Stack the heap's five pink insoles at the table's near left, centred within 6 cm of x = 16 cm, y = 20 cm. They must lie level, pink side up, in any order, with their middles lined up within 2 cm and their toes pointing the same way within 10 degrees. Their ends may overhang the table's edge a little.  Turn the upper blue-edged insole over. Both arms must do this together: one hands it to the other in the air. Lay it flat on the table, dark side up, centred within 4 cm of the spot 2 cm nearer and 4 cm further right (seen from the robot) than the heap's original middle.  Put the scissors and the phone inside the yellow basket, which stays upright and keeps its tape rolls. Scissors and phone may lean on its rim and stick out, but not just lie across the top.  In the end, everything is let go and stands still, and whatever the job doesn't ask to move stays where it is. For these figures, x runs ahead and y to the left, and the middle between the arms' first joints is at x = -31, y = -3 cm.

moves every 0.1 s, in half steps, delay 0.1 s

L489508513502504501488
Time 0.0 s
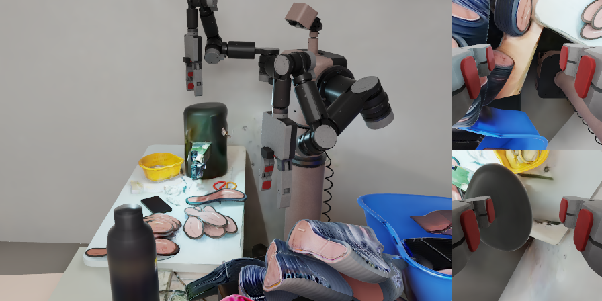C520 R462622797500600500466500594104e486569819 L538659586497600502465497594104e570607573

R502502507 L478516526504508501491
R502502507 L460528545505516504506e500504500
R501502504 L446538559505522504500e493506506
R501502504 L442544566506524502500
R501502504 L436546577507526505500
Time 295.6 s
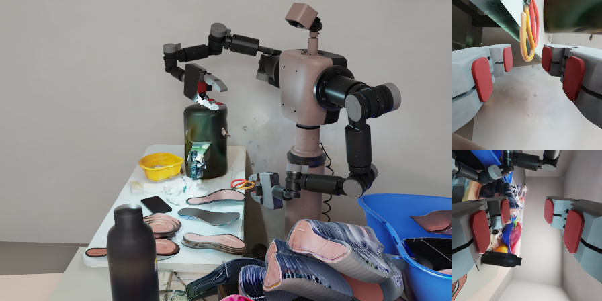C520 R496609705557514419508401489060e488572813 L531717732471533590490406531047e610661611

hold
L500500500500500500506
hold
hold
L500500500500500500505
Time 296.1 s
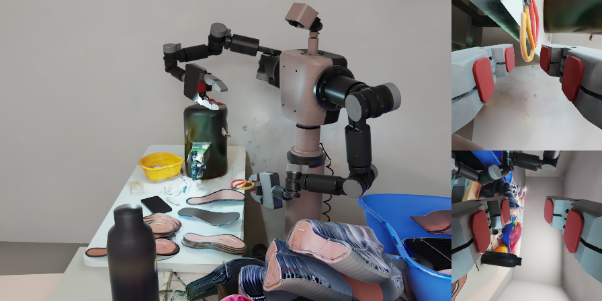C520 R496609705557514419508401489060e488572813 L531717732471533590490406531050e610661611

hold
hold
hold
L500500500500500500506
hold
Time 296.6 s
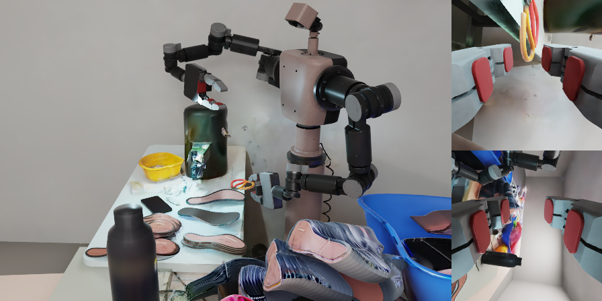C520 R496609705557514419508401489060e488572813 L531717732471533590490406531053e610661611

hold
hold
L500500500500500500507
hold
hold
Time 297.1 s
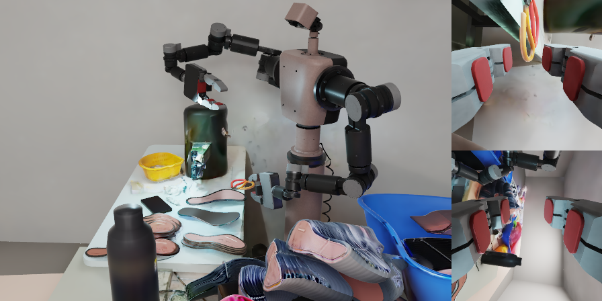C520 R496609705557514419508401489060e488572813 L531717732471533590490406531048e610661611

hold
L500500500500500500507
hold
hold
hold
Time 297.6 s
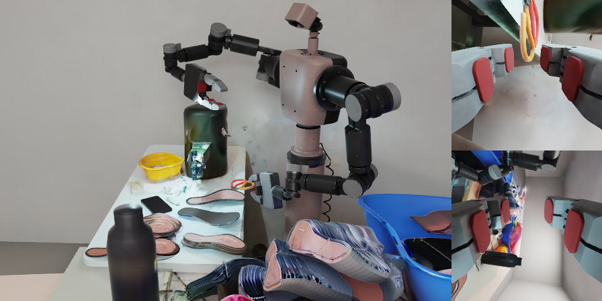C520 R496609705557514419508401489060e488572813 L531717732471533590490406531047e610661611

L500500500500500500507
hold
hold
L500500500500500500506
hold
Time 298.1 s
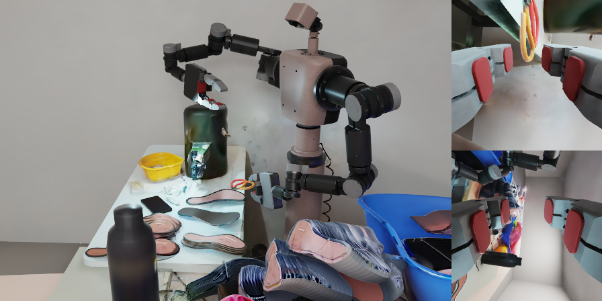C520 R496609705557514419508401489060e488572813 L531717732471533590490406531053e609661612

hold
L495504513
L491508524499500502507
L488510532
L490512533
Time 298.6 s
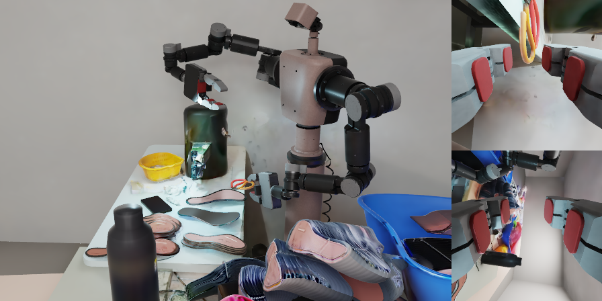C520 R496609705557514419508401489060e488572813 L529719736471533590490406532048e608661615

L492508527e493500536
L493504519502500501507e497500531
L493504514
L495504515
L497502508500500500463
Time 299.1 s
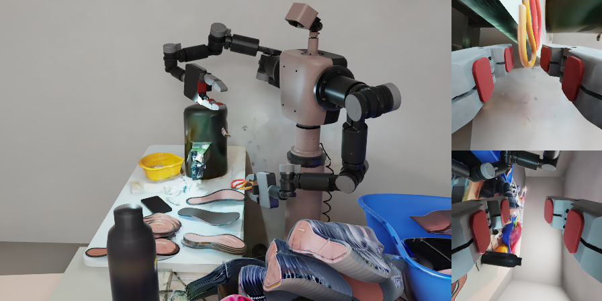C520 R496609705557514419508401489060e488572813 L528720741471532590491405531047e605661621

L499500502500500500466
hold
L500502500500500500506
hold
hold
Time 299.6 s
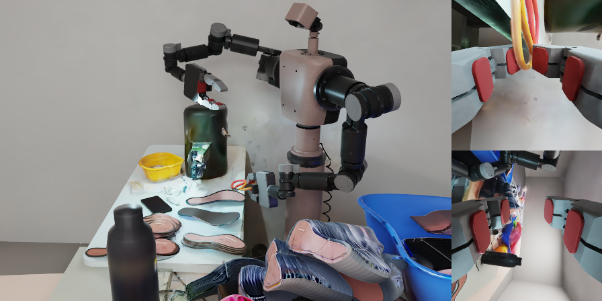C520 R496609705557514419508401489060e488572813 L528720742471532590492405531006e605661622

L500500500501500498506
hold
hold
hold
hold
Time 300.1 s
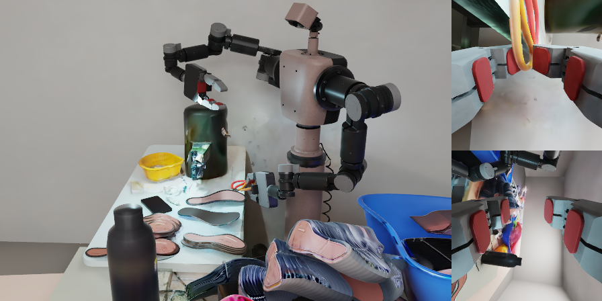C520 R496609705557514419508401489060e488572813 L527720742471532590491405531010e604661622

hold
hold
hold
hold
hold
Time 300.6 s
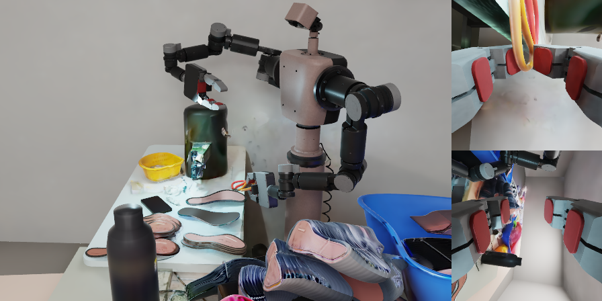C520 R496609705557514419508401489060e488572813 L527720742471532590491405531012e604661622

hold
hold
L500498506502500501500
L500494513506500502500
L499492515508498503500
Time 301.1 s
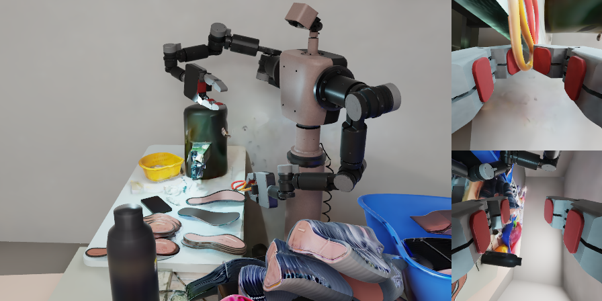C520 R496609705557514419508401489060e488572813 L528720743471530591491405529011e604660624

L498492516508498503500
L499494525508500503500
L497496531506500502500
L498500535
L499496538504500501500
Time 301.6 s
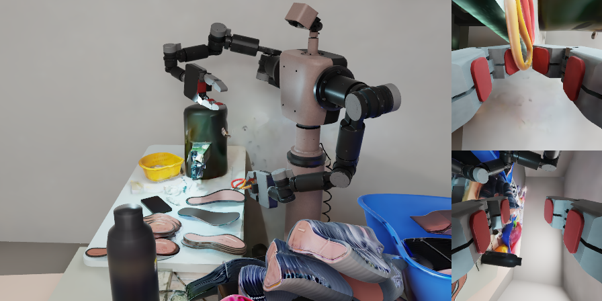C520 R496609705557514419508401489060e488572813 L527719749470525592493403524011e601659629

L500496540
L498496542504500499500
L500496536506500502500e449472528
L498498529
L496496518
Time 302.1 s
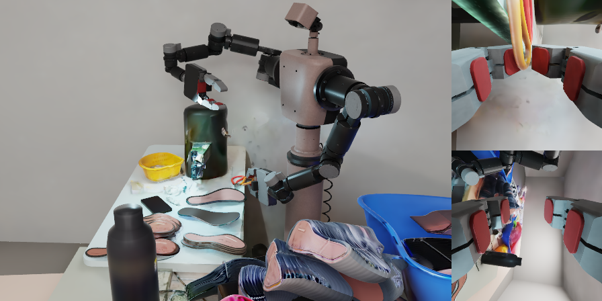C520 R496609705557514419508401489060e488572813 L528719760470522593494402521012e592654637

L498496506
L496498499
hold
hold
hold
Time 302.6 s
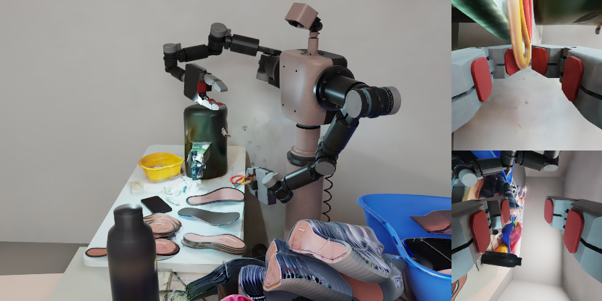C520 R496609705557514419508401489060e488572813 L527719760469521593494402521011e589652639

hold
hold
hold
hold
hold
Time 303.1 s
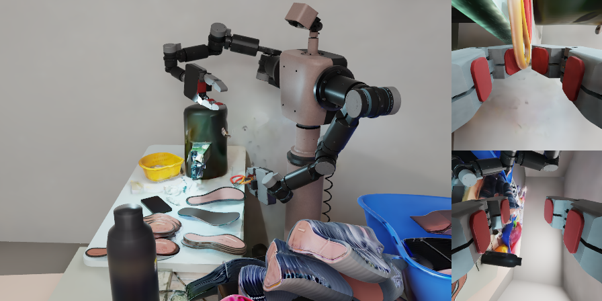C520 R496609705557514419508401489060e488572813 L527718760469521593494402521011e589652639

hold
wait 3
L500506500496500499500
L500512500492500497500
L501508509492500497500
L510504519492502497500e506510483
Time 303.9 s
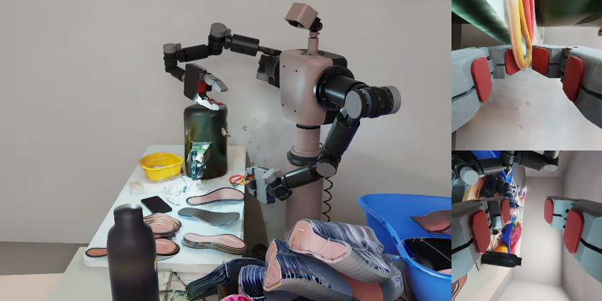C520 R496609705557514419508401489060e488572813 L526719761470525592493403524011e591653638

L511502528492502497500e495502490
L514502533492502497500
L510500536494502500500
L512500536494502500500
L510496538495500496500
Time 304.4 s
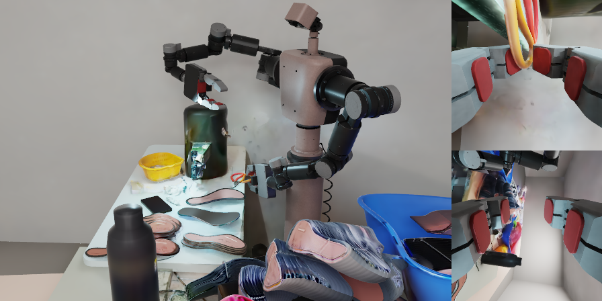C520 R496609705557514419508401489060e488572813 L528720769471532590490405530011e590654638

L510498536494502498500
L507500532494502500500
L506498530494500498500e519498535
L505498517e524504522
L503496510
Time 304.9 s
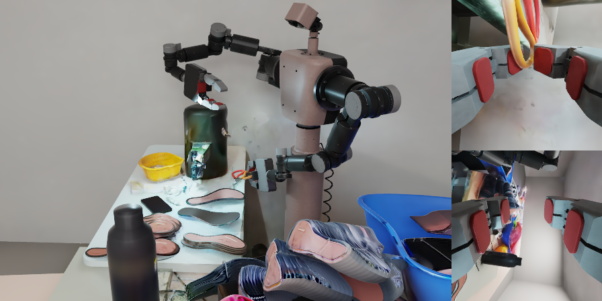C520 R496609705557514419508401489060e488572813 L530720777472536589490407534011e589652643

hold
hold
Le490496498
Le486496497
Le486494497
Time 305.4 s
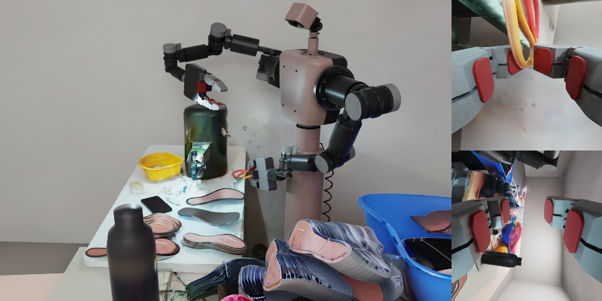C520 R496609705557514419508401489060e488572813 L530720777472536589489407535011e591652644

Le486494497
Le486494497
L501490498502500501500
L499478496506500502500
L498476493508500503500
